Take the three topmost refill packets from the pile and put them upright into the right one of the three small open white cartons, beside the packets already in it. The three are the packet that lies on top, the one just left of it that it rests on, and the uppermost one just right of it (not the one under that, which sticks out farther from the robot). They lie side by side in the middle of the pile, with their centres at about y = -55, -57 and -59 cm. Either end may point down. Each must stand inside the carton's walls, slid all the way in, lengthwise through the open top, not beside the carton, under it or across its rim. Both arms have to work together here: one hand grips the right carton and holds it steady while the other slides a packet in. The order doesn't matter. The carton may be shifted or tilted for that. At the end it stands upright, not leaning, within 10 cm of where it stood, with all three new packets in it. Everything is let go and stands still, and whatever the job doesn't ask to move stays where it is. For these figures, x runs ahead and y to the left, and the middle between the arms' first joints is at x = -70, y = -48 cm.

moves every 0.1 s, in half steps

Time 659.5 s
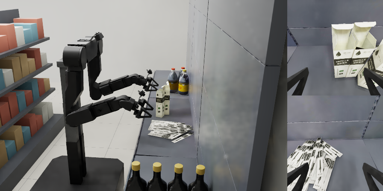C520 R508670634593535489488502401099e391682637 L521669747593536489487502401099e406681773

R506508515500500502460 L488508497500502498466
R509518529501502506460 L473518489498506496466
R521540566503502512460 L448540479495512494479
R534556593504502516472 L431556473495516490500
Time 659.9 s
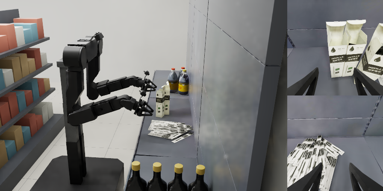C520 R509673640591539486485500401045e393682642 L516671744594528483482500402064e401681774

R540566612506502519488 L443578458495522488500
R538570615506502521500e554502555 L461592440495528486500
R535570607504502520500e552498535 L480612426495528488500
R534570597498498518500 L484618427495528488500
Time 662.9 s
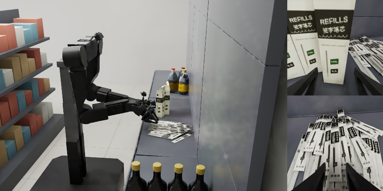C520 R518701668582555485481501402037e409682647 L517698719593508465465500406065e402682766

R500504500 L508502497
R502504500 L510504499
R500510504 L514502497
R500508504 L510500497
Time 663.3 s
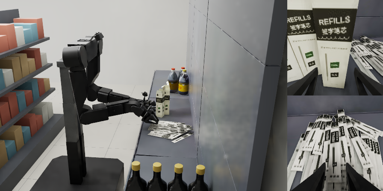C520 R518701668583554485482500402037e409682645 L519698719593508465465500406065e404682766

R498508504e507498487 L510502495
R500510504e507498487 L510504495
R502512500 L513504493e521500506
R500510498 L510500495e517498508
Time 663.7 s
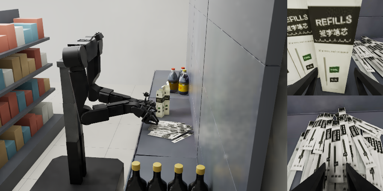C520 R518703669583554485482500402037e411681644 L521699718594508466465500406065e406682765

R498512498 L508504495
R498512500 L511506505
R498518500 L515506504
R498518500e503498490 L511502507
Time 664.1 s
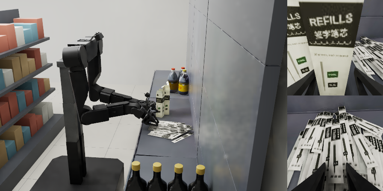C520 R518705668583554485482501402037e411681644 L524699715593509465464500407065e409682765

R496518500e505498489 L505502508
R500514500 L499504508
R496518498 L499504508
R496522500 L499504508
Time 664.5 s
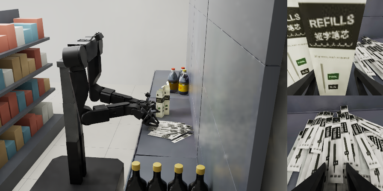C520 R519706668584552485482501402037e412681642 L524699715593509465464500407065e410682765

R494524501 L499504508
R500500500500500500500 L500500500
R500500500 L500500500
hold
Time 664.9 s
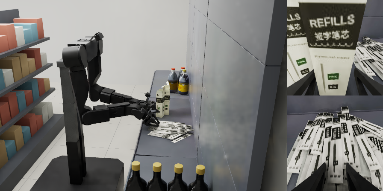C520 R520706668584552485482501402037e412681642 L524699715593509465465500406065e410682765

hold
R498502500500500500482 L500498502500500500476
R498502500500500500482 L500500502500500500476
R498502500500500500491 L500498500500500498486
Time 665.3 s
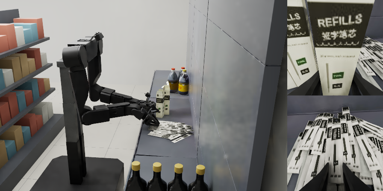C520 R520706668584552485482501402024e412681642 L524699715593509465465500406046e410682765

R496502500500500500495 L500498500500500498495
R498502502500500500495 L500500500500500500495
R498500502500500500495 L500500500500500500495
R500500502500500500505 L500500500500500500505
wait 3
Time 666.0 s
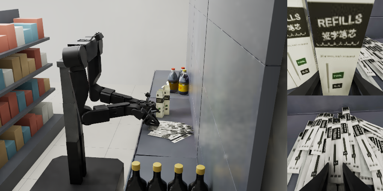C520 R520706668584552485482501402024e412681642 L524699715593508465465500406046e409682765

R498492498 L488494501
R498482498 L478490502502502500500
R498460498498498500500 L459476508510506499500
R499438494498494498500 L439470516518510500500
